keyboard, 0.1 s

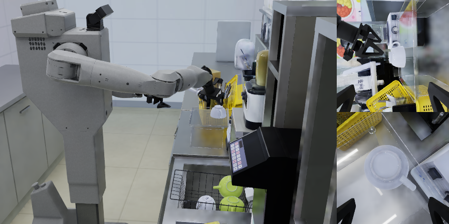R 260 670 1994, 35 86 36, 74 -2 -67, 89. L 9 683 2094, 87 14 -48, -12 99 6, 89. Base. Head 0 55. Camera 915, 0 34 94, 100 0 0

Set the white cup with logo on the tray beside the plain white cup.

R> a5 f4 s24 k1
